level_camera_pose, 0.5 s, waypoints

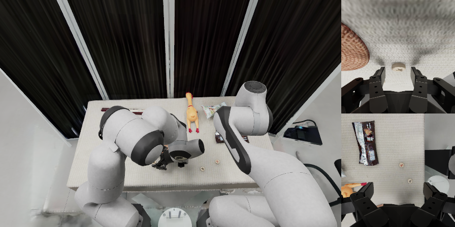R 278 820 441, 2 100 0, -4 0 -100, 85. L -96 1108 423, -74 68 3, -4 0 -100, 45. Camera 1130, 0 83 56, 100 1 0
R570705360502600500496500400085 L476777356426568503496500400045

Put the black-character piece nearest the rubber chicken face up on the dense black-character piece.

L476773356478598501496500400045
